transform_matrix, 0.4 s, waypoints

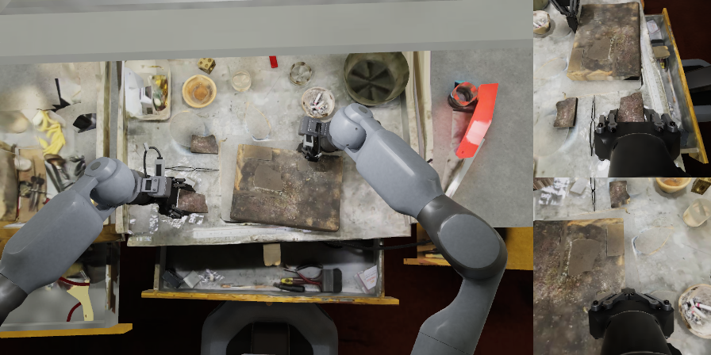R 608 -60 18, 7 34 -94, 99 -11 3, 0. L 448 219 73, -2 -42 -91, -100 5 0, 56. Camera 307 18 1215, 18 1 -98, 2 -100 0
right matrix: 0.096 0.993 0.070 0.608 0.933 -0.114 0.341 -0.060 0.347 0.032 -0.937 0.018; gripper: 0.000
left matrix: -0.044 -0.999 -0.021 0.448 -0.907 0.049 -0.419 0.219 0.419 0.001 -0.908 0.073; gripper: 0.056

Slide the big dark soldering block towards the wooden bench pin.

right matrix: 0.092 0.995 0.037 0.580 0.934 -0.099 0.342 -0.057 0.344 0.003 -0.939 0.014
left matrix: -0.043 -0.999 -0.021 0.449 -0.907 0.048 -0.419 0.219 0.419 0.001 -0.908 0.072; gripper: 0.015
